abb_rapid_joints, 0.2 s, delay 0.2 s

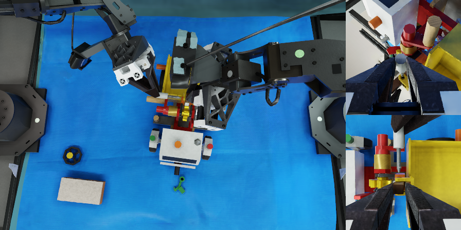R joints 0 -1 13 -6 48 10, 15 -20 191, 8 49 -87, 99 -12 2, 12. L joints 27 7 18 -56 71 -137, 31 58 169, -66 -42 -62, 71 -8 -70, 11. Camera -136 20 657, 23 -1 -97, 1 -100 1
T_ROB_R: MoveAbsJ [0.2,-0.8,13.4,-6.2,47.6,9.7], vmax, fine, tool0;
T_ROB_R: g_MoveTo 11.6;
T_ROB_L: MoveAbsJ [27.2,7.3,18.3,-55.8,71.0,-136.6], vmax, fine, tool0;
T_ROB_L: g_MoveTo 10.9;

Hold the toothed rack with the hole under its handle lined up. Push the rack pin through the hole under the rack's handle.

T_ROB_R: g_MoveTo 0.0;
T_ROB_L: MoveAbsJ [26.7,8.2,16.9,-55.3,71.3,-137.5], vmax, fine, tool0;
T_ROB_L: g_MoveTo 0.0;
